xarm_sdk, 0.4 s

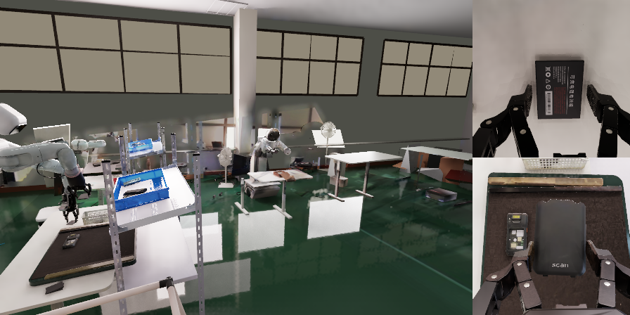R 455 34 376, -2 58 -82, 100 4 1, 60. L 224 510 10, -3 -8 -100, -96 29 0, 62. Camera 898 -1632 938, 32 92 -21, 95 -33 0
right.set_servo_cartesian([455.4, 34.4, 375.9, 179.5, -35.2, 92.5])
right.set_gripper_position(518)
left.set_servo_cartesian([223.8, 509.5, 10.5, 179.9, -5.1, -107.0])
left.set_gripper_position(537)

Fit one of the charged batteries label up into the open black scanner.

right.set_servo_cartesian([455.4, 34.4, 375.8, 179.4, -35.3, 92.5])
right.set_gripper_position(420)
left.set_servo_cartesian([224.6, 509.7, 10.6, 179.9, -5.0, -107.0])
left.set_gripper_position(334)
